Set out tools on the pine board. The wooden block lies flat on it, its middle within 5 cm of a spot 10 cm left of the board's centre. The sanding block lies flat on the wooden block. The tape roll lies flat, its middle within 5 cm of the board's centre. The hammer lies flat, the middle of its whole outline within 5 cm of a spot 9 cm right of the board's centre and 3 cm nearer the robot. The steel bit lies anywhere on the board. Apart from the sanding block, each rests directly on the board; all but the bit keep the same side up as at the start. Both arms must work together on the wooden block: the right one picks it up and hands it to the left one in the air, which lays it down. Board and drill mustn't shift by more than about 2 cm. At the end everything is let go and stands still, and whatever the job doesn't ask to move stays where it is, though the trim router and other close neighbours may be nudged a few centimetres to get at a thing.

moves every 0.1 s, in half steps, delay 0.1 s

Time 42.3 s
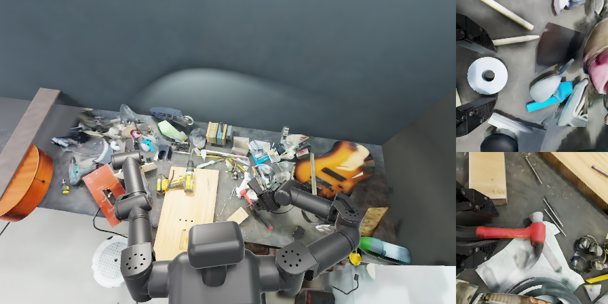C564 R533825326471595511578516561033e609720282 L370827389490593536597500525069e408733302

R500500500500500500467 L500500500500500500473
R500500498498500500480 L500500500500500500480
R500500498498500500480 L500500500500500500480
R500500498500498500480 L500500500500500500480
R500474498 L500458500
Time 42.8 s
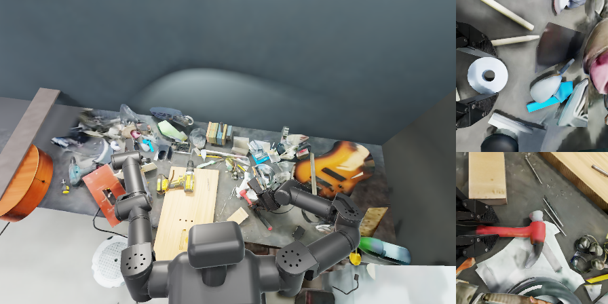C564 R533825326471595511577517561020e609720282 L370827389490593536597500525063e408735301

R500448498 L500416500502500500490
R475424505502504500490 L495382508510504503490
R453416507504508500490 L496378502511508505490
R420418495504508502490 L496384496515514506490
R404424491504510502490 L501390494517520506490
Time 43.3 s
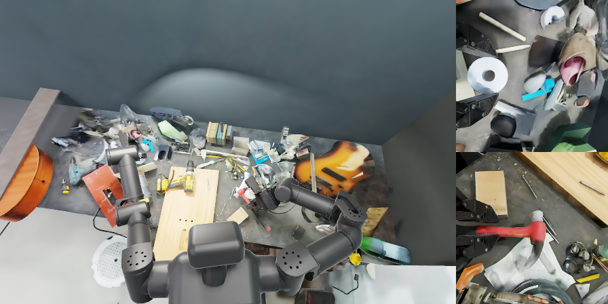C564 R526810323473596511581516557020e609717284 L371801389493590543598498520063e406742295

R413440490502506504490 L499418488513518506490
R434454493502504502490 L517438490512518503490
R470474503 L517468496508512501490
R486488502 L500492496
R499494506 L498500500
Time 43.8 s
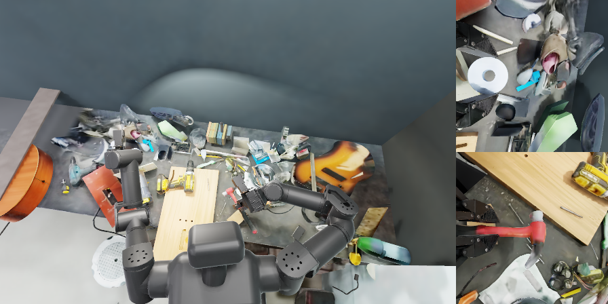C564 R513802320473595512583517554020e604718290 L371789386496586550600500509063e404747290

R497494506
R497494506
R499494506
R500496504
hold
hold
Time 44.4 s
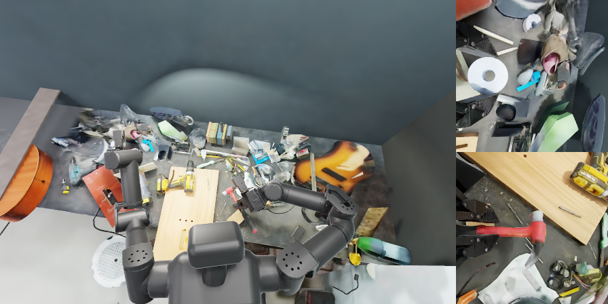C564 R513801321472595513583517554020e603719291 L371789386496586550600500509063e404747290

hold
R494500501e498502502
R479502504502504502490e491506509
R457504507502508504490e480512520
R439508505502508504490e466518530
R423510503501510506490e456522537
R415512501499514506490e447524540
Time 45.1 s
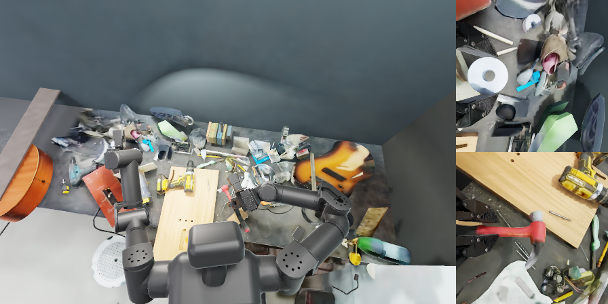C564 R501801324470594518586519547020e597721295 L371789386496586550600500509063e404747290

R412514496500516504490e437526543
R408514492500518504490e429526544
R411514482498518502490e423524542
R416516475496518500490e419524537
R423516469496518498490e416522533
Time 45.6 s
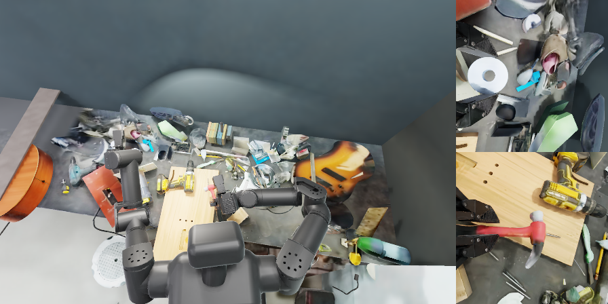C564 R479804322471593522593521531020e581727305 L371789386496586550600500509063e404747290

R432516464498516498490e418518527
R442514461498516496490e421516521
R454514463497514494490e426512518
R460512463496512496490e434510513
R471510469498510496490e447508508
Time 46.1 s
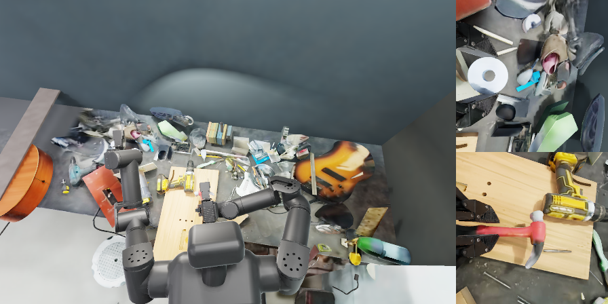C564 R466807314478595524597519515020e563731311 L371789386496586550600500509063e404747290

R481508474498506496490e459506505
R488506485e473502503
R495504493e488502501
hold
hold
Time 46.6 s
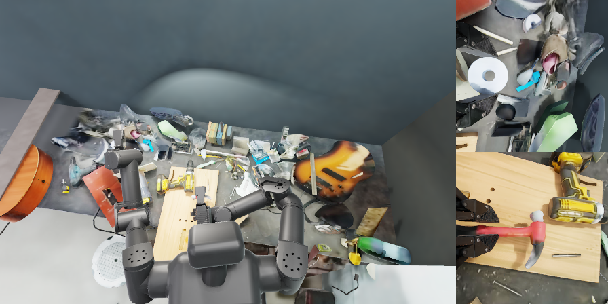C564 R463808311480595524598517512020e556732311 L371789386496586550600500509063e403747290

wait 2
R500510500 L505490494502504500490
R500520500 L509480491504510500490
R500524498 L510480485504512500490
R500524496 L510484483504512500490
R500524498e490498503 L512488481504514500490
R500526498e490496503 L514490479502516500490
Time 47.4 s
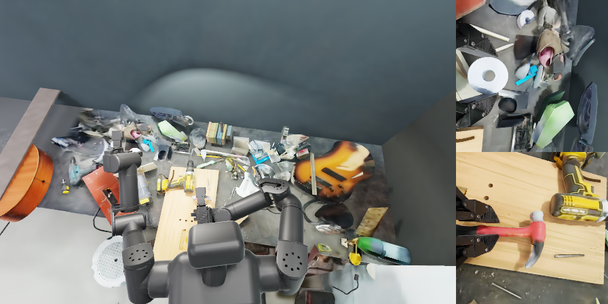C564 R463813311480595523598517512020e556733311 L374783384502584555600498499063e400749286

R500524502 L517492478502516500490e496518477
R500522502 L519494478502516500490e504522478
R500518500 L527502479502516498490
R500514498 L521500478502516500490
R498510498 L519500478502516500490
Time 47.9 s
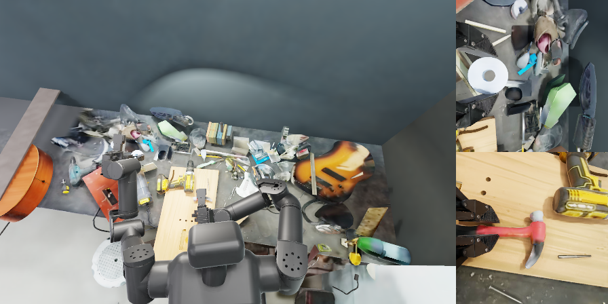C564 R464818311481595524598517512020e555734311 L380781379511582556599498484063e398753280

R498508498 L519502478502516500490
R498504498500500500515 L521504478502516498490
R500502498500500500515 L519504476502514498490
R500502498500500500513 L519506476500514498490
R502504498500500500506 L521506478500516498490
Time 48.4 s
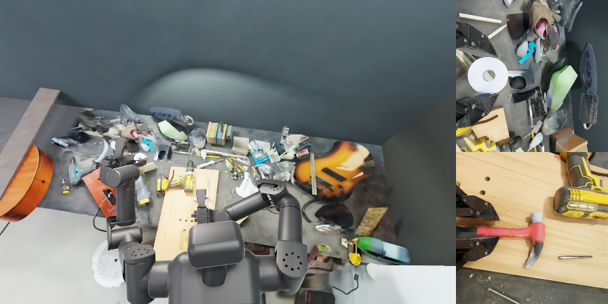C564 R463819311480595524598517512033e554734311 L385781374520581555595497470063e396755273

R502504498 L519506478500516500490
L519506476500514500490
R504490498 L521506476500514498490
R506478497500498498500 L523506476502516498490
R504468498 L521506476502516498490
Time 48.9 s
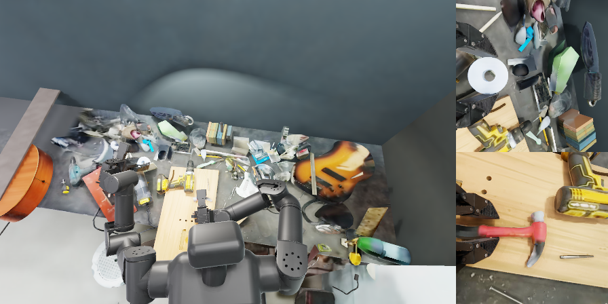C564 R464817310481595524598516513034e555733311 L390782370528580553590497457063e395757268

R502466502502496500500 L521508476500516498490
R502476502 L514506481500512500490
R512480503502488500540 L514506481500510500490e478494477
R518482500504480500540 L521506478500512498490e475492473
R517486506506484499540 L512506481498510502490
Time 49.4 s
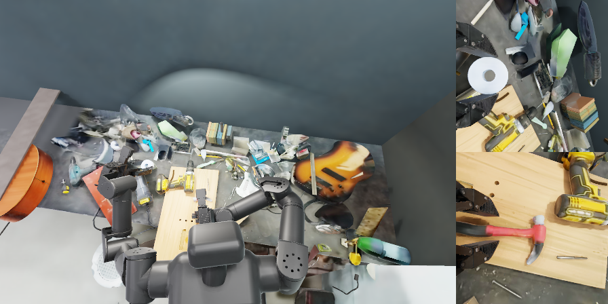C564 R466812310479595523596516521062e558729312 L395782365535579550585496447063e393758262

R520494504506480499522 L514508481498510500490
R524498503506472499511 L520506480500512500490
R526500505506476499500 L516508482500510500490
R526500505506476501500 L516508482498510500490e482492480
R528502503506470501500 L521508478498512500490e478490477
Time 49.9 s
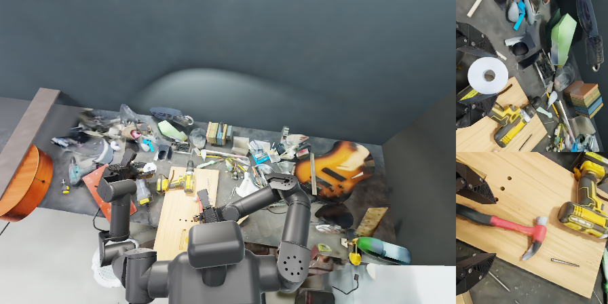C564 R470811309474594522589515542084e565723313 L400784362540579547579495440063e390758258

R525502507506478499500 L512506481500510502490
R525500507506478499500 L516510482500510500490
R526502501506470501500 L518510480498510500490
R525502507506476499500 L518508480498510500490
R528502505506476501500 L518508480498510500490e484492482
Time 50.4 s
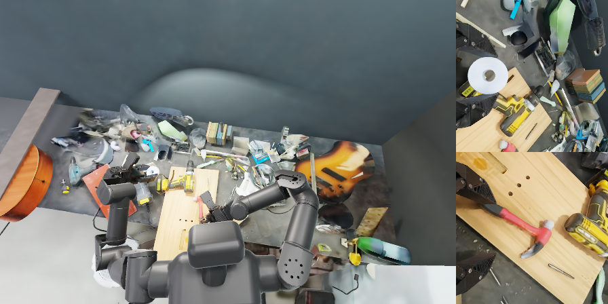C564 R477812310469593520577512562084e571716313 L404785358544579543574495433063e388757255

R526502503508470503500 L519510478498510500490e482490480
R528502505506478501500 L512510481498508502490
R526502503506476501500 L518510482498508502490
R528502501506470501500 L521510478500510500490
R528502503506476501500 L518510480500510500490
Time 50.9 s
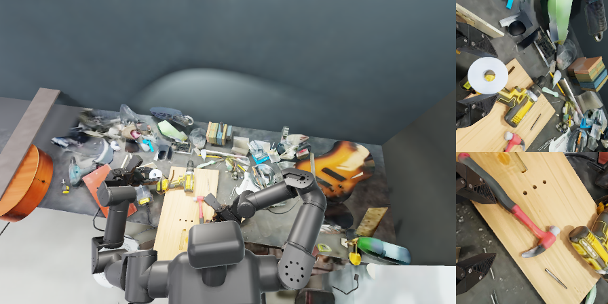C564 R482813309462591516559511580084e577710312 L408786354547579539568495427063e386756252

R525500507506476503500 L518512480498508500490e490494485
R528502501506470503500 L523510478498508502490e487492487
R528502505504478500500 L514512479498508504490
R526502503504478502500 L518512480498508502490
R528502503506470505500 L521514478498508502490
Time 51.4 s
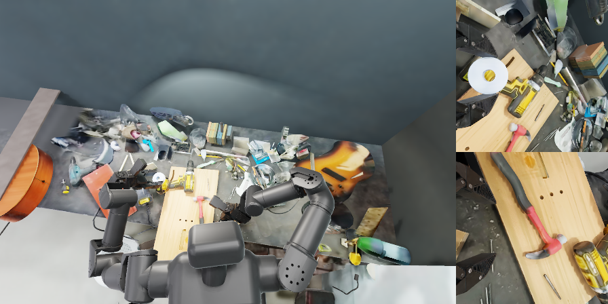C564 R487813309456589510538509592084e583705310 L412788350549580536564496423063e385756248

R528504503504476502500 L518512480498506500490
R528502503504478502500 L518512480496506502490
R528502501506472505500 L521512478498508502490
R528504503504478502500 L516512482498506502490
R526504503502478502500e515482492 L516514482498506502490
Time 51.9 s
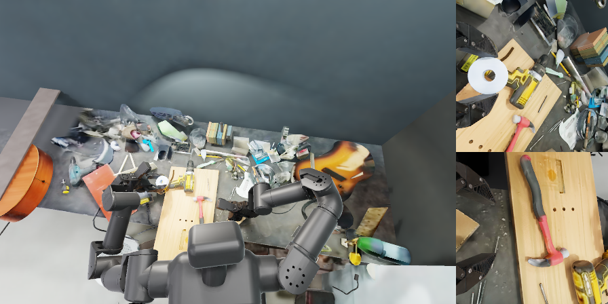C564 R494814309451587502515507599084e589701307 L416790346550581532559495420063e384756246

R528502505504472504500 L518514480498506504490
R527502509504478502500 L516512480498506502490e491494489
R528504505504478504500 L516512480498504502490e491494489
R528502503503470506500 L517514478498504504490
R530506505502478502500 L518514480498504504490
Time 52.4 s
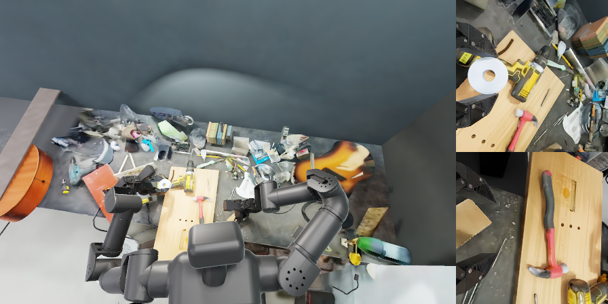C564 R500815308448585490489505599084e593699304 L420793342550582529556495417063e384755244

R525504509502480502500 L516514482498504504490
R526502503501474506500 L516516480498504504490
R528504505502478504500 L516516480498504504490
R526506505502480502500 L516516480498504504490
R522502504502478504500 L519516478498504504490
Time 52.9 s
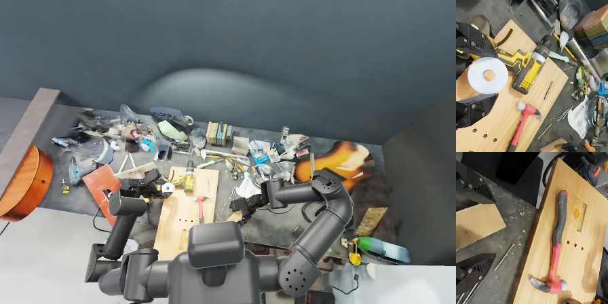C564 R505815308448583480468503595084e595698302 L424795338548583527554496416063e384756242

R523504507502480504500 L521518476496504504490
R519504506500484502500 L516516480496502504490
R516504502500486502500 L516516480498502504490
R514504502500486502500 L519516478497504506490
R516504502500486502500 L521518476497504506490
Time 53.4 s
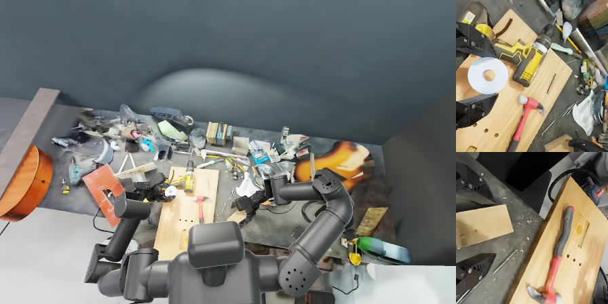C564 R509816308449581472454502589084e596699302 L428799334546585524552496415063e384756240

R516504502500486502500 L521516478498504504490
R516504500500486502500 L521518476498504504490
R512504501500490502500 L514516479
R510504501500492502500 L517514478498502504490
R508504501500492502500 L517516478497502506490
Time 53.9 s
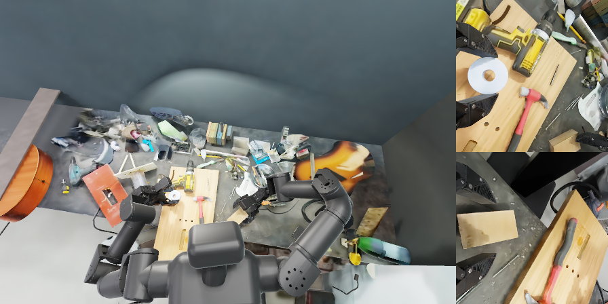C564 R512816308450580466445501583084e595700302 L432802330543587523550498414063e384756239

R508502501500492500500 L523518476497504506490
R506502501500492500500 L521518476498504504490
R506500501500492502500 L521516476498504504490
R506502503500494502500 L519516476498504504490
R506502503500494502500 L521516476498504504490
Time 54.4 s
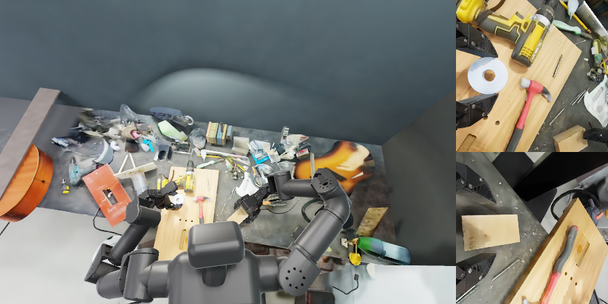C564 R514816308452579463439501580084e594701303 L437806325541589521548499412063e385756238

R506502501500492502500 L521518476497502506490
R506502503500494500500 L516512482
L516510484498504504490
L514512483
R500498502502498500500 L518516480500504504490
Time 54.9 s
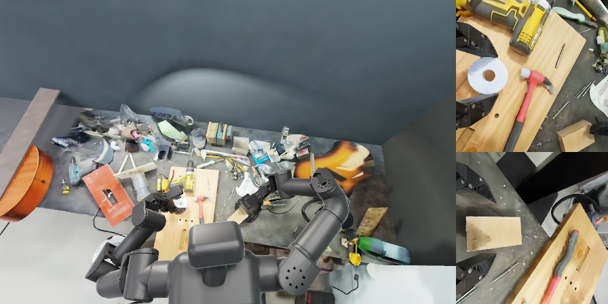C564 R515817308453579461437501577084e594702303 L441809321538591519546499411063e385757239

L518516480
L521516478498504504490
R500498500500498502500 L518514480
L516512484498502504490e510510497
R504502500 L512510485
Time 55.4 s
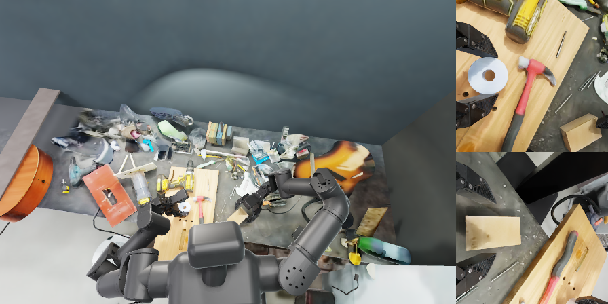C564 R515816308453579460436500576084e594702303 L444812318535592518544501410063e386758238

L514510485498502500490
L507510491
L507512491
L507514491
L505514491498502502490
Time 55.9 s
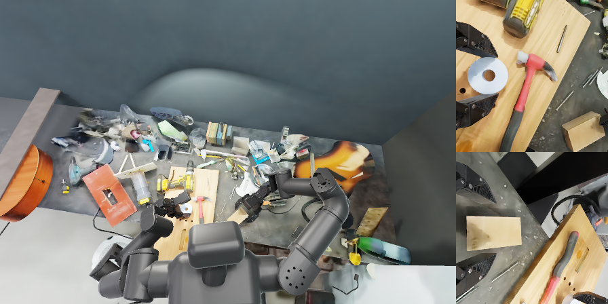C564 R516817308453579460435500576084e594702303 L446814316535592517544500410063e388759237

L505514491
L505512494e513510489
L504510496e515512488
L507512491
L503510490
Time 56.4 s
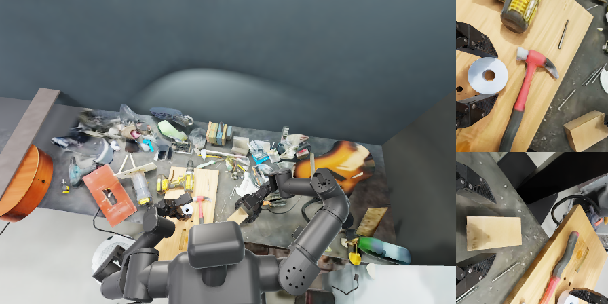C564 R516817308453579460435500576084e594702303 L448817315534592516543500410063e390761236

L503510492
L503508494
L503510494
L503512494
L503512494
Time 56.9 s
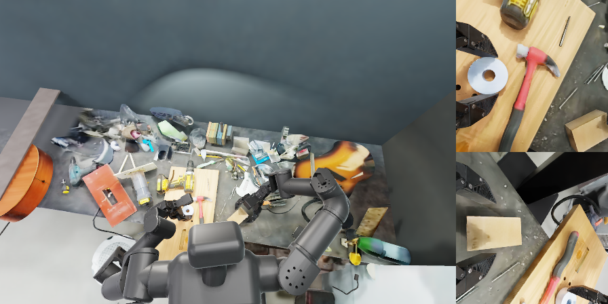C564 R516817308453579460435500576084e594702303 L448819314534593516543500410063e391761235

L503510494
L503508494
L500504496e509506493
L500502496e509506493
L500504496
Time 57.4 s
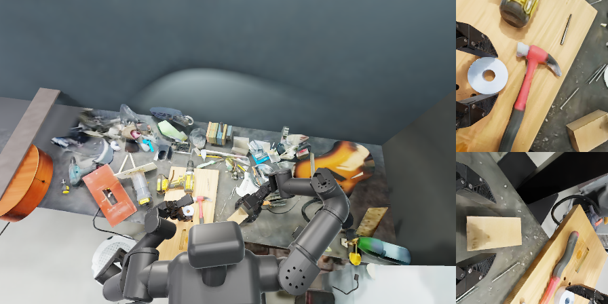C564 R516817308453579460435500576084e594702303 L448820314534593516543500410063e392762234

L500504496
L500502496
L500502496
L500502496
L500502496
R496510498500498500500
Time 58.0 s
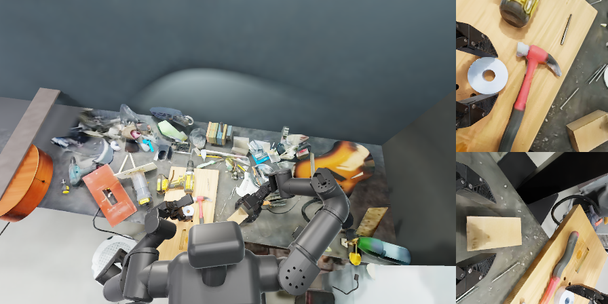C564 R516817308453579460435500576084e593702303 L448820314534592517543500410063e392762234

R492520497
R489524495
R489524495500498500500
R491524495
R488522497500496500500
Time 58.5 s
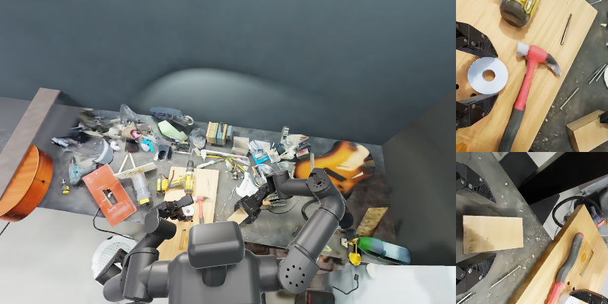C564 R515822307454579459434500575084e591705305 L448820314534592517543500410063e392762234

R490518497
R490512499
R492508499
R492506501
R494502501502500502460 L500502496500500500514
